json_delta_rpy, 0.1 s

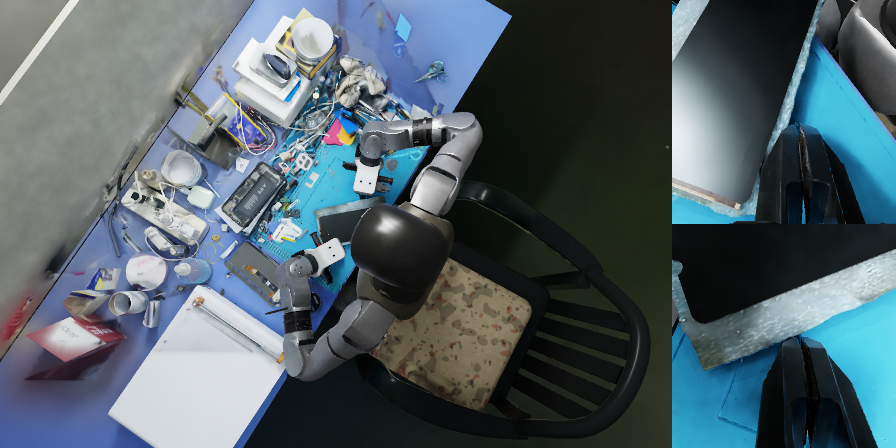R 120 -123 11, -19 62 -76, 96 26 -2, 0. L 106 18 11, -42 -61 -68, -82 57 0, 0. Camera 96 91 1228, 4 -10 -99, -89 -46 1

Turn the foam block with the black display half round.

{"right": {"position": {"x": -6.7, "y": 0.8, "z": -0.3}, "rotation": {"roll": 0.6, "pitch": 0.3, "yaw": 0.7}}, "left": {"position": {"x": 5.8, "y": -0.7, "z": 0.4}, "rotation": {"roll": 0.1, "pitch": -0.1, "yaw": 0.4}}}
